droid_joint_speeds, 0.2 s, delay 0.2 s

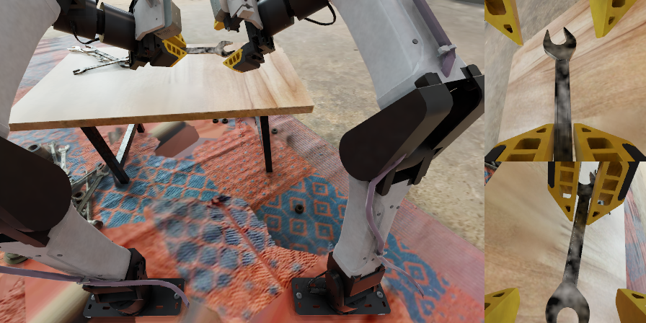R joints 18 109 136 -75 -45 -92, 363 27 394, 22 82 -52, 68 25 69, 66. L joints 4 89 108 -66 51 88, 361 116 385, 48 -74 -46, -75 -8 -65, 12. Camera -88 -3 554, 66 -1 -75, -1 -100 1

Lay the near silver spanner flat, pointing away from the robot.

[-0.01, 0.01, 0.02, -0.01, 0.00, -0.01, 0.31, 0.01, 0.00, -0.01, 0.01, 0.02, -0.01, 1.00]
